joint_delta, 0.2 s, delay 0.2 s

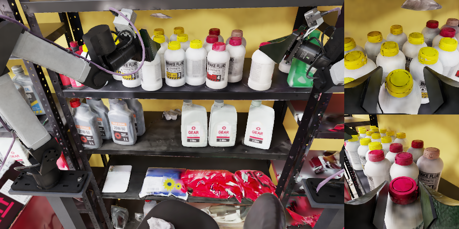R joints 5 90 34 81 -47 19, 370 -234 155, 55 79 28, 82 -57 -2, 47. L joints -36 82 39 55 -7 2, 373 151 166, 85 -49 19, -49 -87 -1, 66. Camera -411 2 450, 80 9 -59, 8 -100 -4

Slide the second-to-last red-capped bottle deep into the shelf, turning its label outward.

R500500500500500500483 L529494484485577484499
